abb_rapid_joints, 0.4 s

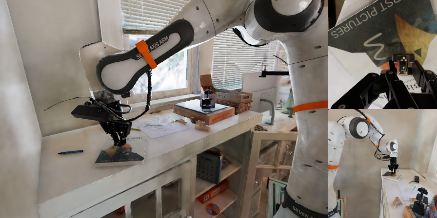R joints -6 16 28 -104 -20 114 111, 587 171 44, 1 -18 -98, 99 15 -2, 31. Camera 136 528 332, 54 -79 -29, -83 -56 -2
MoveAbsJ [-5.7,16.4,28.5,-103.6,-19.9,113.8,111.2], vmax, fine, tool0;
g_MoveTo 31.1;

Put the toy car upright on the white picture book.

MoveAbsJ [-4.1,17.5,27.1,-103.6,-20.8,116.0,112.6], vmax, fine, tool0;
g_MoveTo 0.0;
